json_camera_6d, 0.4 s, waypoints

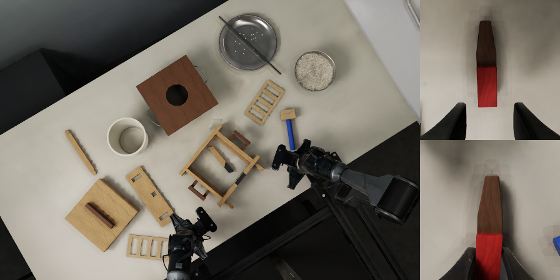R 273 81 1315, -8 7 99, 36 -93 9, 16. L -59 291 1259, 6 7 100, 62 78 -10, 34. Camera 1331, 0 -10 -100
{"right": {"position": [0.273, 0.081, 1.315], "rotation": [-0.932, -0.361, -0.047, 0.355, -0.930, 0.093], "gripper": 0.016}, "left": {"position": [-0.059, 0.291, 1.259], "rotation": [0.785, -0.619, -0.002, 0.616, 0.782, -0.096], "gripper": 0.034}}

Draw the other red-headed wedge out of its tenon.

{"right": {"position": [0.270, 0.081, 1.316], "rotation": [-0.923, -0.379, -0.058, 0.373, -0.923, 0.099], "gripper": 0.034}, "left": {"position": [-0.053, 0.283, 1.251], "rotation": [0.789, -0.614, -0.004, 0.611, 0.786, -0.091], "gripper": 0.040}}
